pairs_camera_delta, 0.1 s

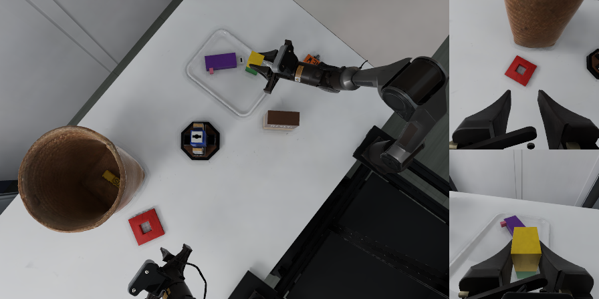R 97 -267 877, -85 -34 40, 40 -91 7, 32. L -168 279 747, -46 -28 84, 60 -80 7, 42. Camera 938, 0 -7 -100

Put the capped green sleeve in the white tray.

R: position x=+1 y=+1 z=+1 rotation rx=+0.0 ry=-0.1 rz=+0.0 grip=+24 | L: position x=+0 y=+0 z=+0 grip=+1
